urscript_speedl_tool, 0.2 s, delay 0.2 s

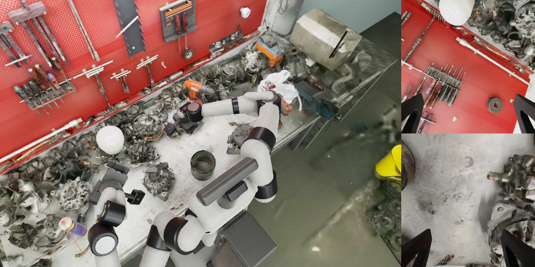R -49 1052 659, 3 100 4, -66 -1 75, 69. L -289 778 301, -47 62 63, -48 42 -77, 89. Camera 1232, 2 86 51, 100 -2 0

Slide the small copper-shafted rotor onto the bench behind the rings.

speedl(in_tool([0.009, 0.130, 0.003, -0.03, 0.15, 0.30]), a=5) # right
rq_move(56) # right
speedl(in_tool([0.000, 0.000, 0.000, 0.00, 0.00, 0.00]), a=5) # left
rq_move(2) # left
